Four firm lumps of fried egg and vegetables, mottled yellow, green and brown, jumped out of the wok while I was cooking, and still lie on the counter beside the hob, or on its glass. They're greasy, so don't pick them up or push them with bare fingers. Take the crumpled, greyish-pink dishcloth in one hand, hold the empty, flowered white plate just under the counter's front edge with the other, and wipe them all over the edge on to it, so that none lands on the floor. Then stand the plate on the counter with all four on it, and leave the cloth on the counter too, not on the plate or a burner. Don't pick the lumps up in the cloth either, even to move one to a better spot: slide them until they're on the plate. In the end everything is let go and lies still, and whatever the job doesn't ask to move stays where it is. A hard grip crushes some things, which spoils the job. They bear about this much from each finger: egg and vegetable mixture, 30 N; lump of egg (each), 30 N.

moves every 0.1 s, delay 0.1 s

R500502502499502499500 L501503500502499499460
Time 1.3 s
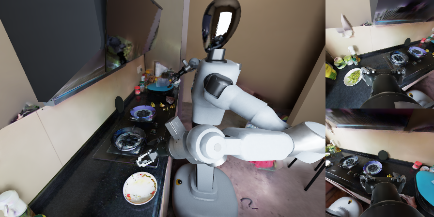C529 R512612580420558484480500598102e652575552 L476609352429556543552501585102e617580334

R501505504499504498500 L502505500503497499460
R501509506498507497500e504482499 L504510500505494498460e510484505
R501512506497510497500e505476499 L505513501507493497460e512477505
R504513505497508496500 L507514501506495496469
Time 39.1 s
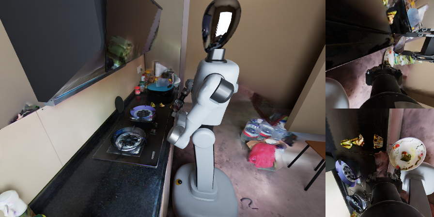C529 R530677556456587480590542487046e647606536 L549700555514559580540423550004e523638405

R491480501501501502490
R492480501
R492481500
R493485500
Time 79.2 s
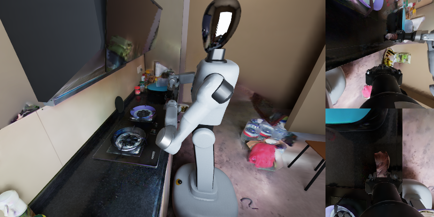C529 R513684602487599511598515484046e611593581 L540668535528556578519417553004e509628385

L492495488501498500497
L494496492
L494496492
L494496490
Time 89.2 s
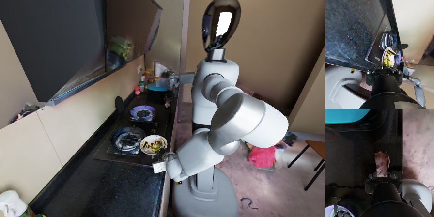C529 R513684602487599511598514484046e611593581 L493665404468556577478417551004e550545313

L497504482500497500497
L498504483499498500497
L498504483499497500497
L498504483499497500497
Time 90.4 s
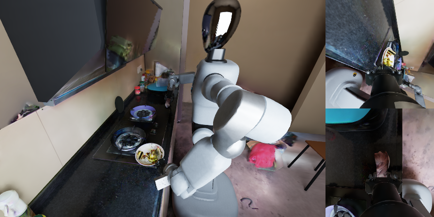C529 R513684602487599511598514484046e611593581 L490668387459555573473417548004e550542313

L497504483499497500497
L497504483499497499497
L498505482499497499497
L498504481499497500497
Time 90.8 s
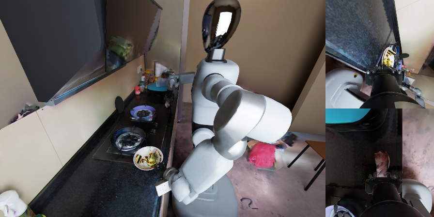C529 R513684602487599511598514484046e611593581 L489669382457556571471417547004e550542313

L498504483
L498504483499497500497
L497504483500497500497
L498504482500497500497
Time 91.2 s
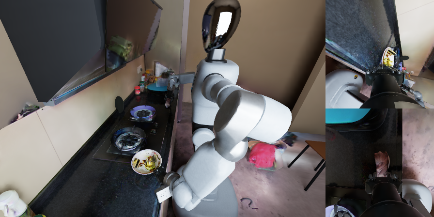C529 R513684602487599511598514484046e611593581 L487670376454556569469417546004e550542313

L498505482499497500497
L499504484
L498505485499498499497
L498506484499497499497
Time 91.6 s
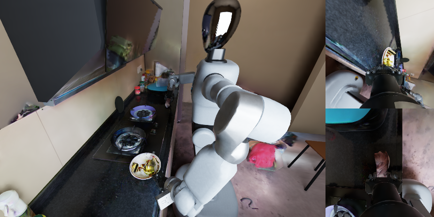C529 R513684602487599511598514484046e611593581 L487671370452556567468417545004e550543313

L498507484500497500497
L499506485500497500497
L499505488
L499505489
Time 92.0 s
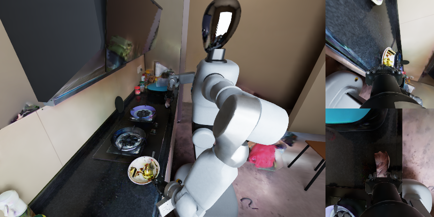C529 R513684602487599511598514484046e611593581 L486673366449555566466417544004e549544313

L499506490499498500497
L500507490
L500507491
L499506491499499500497
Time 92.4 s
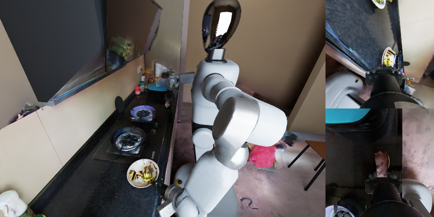C529 R513684602487599511598514484046e611593581 L485674363448556565465417543004e549545313

L500505492
L500505493500499500497
L500505494
L500506494499499500497
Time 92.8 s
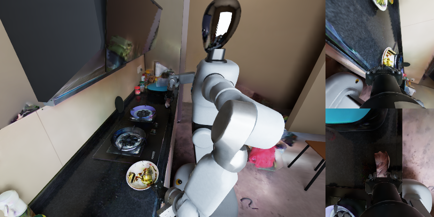C529 R513684602487599511598514484046e611593581 L485676361447555564464417543004e548547313

L500505494
L500505494
L500506494499499499497
L500505495
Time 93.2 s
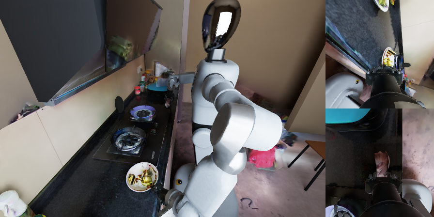C529 R513684602487599511598514484046e611593581 L485678360446556563464417543004e548548313

L501506496
L501506496
L501506495
L500506495
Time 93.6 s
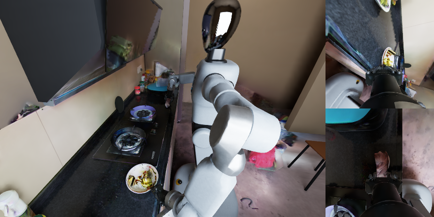C529 R513684602487599511598514484046e611593581 L485679359446556563463417542004e547549313

L500505496
L500504497
L501503497
L501502498
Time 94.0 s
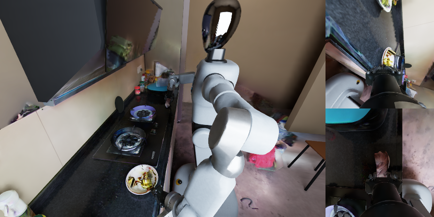C529 R513684602487599511598514484046e611593581 L484681359446556563463417543004e547551313

L500501497
L500501497
L500501497
L500501497
L500501498
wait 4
R500500500500500500533 L501501499500499500514
